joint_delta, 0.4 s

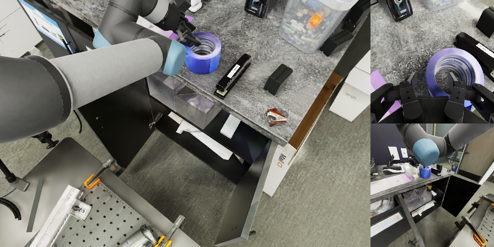R joints -173 -45 80 -157 -116 35, 813 125 89, 52 -38 -77, -59 -81 0, 53. Camera 319 -217 713, 35 26 -90, 60 -80 0

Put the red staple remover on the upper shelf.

R503473501528498502508
